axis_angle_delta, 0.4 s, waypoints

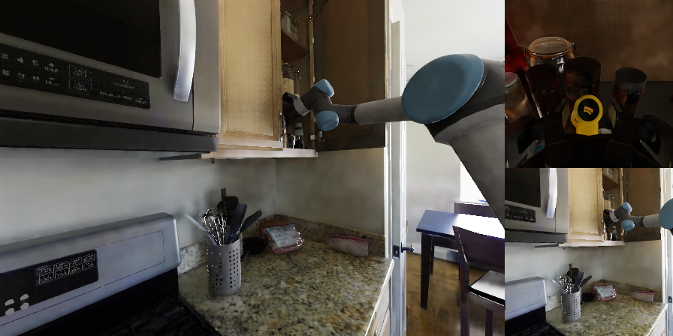R 828 -208 623, 91 0 -41, 0 -100 0, 48. Camera 259 546 460, 69 -72 -3, -73 -69 -3

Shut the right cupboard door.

position: -14.3 -1.8 7.1; rotation: 0.06 0.37 -0.93 9.3; gripper: 4.8
